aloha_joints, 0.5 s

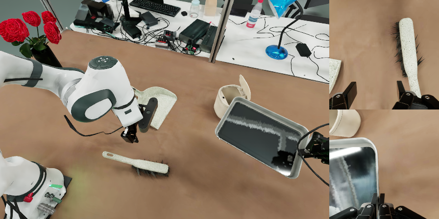R joints -9 -41 27 -158 45 122 7, 338 -333 267, 11 36 -93, -26 -89 -38, 6. L joints -34 -12 -13 -154 -19 145 58, 287 210 154, -5 -19 -98, -100 -3 5, 62. Camera 21 10 798, 53 18 -83, 32 -95 0
[-0.591, -0.217, -0.229, -2.690, -0.340, 2.536, 1.015, 0.73, -0.149, -0.723, 0.472, -2.759, 0.787, 2.131, 0.118, 0.07]

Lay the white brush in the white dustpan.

[-0.601, -0.175, -0.506, -2.649, -0.109, 2.464, 0.475, 0.73, -0.149, -0.723, 0.472, -2.759, 0.787, 2.131, 0.118, 0.00]
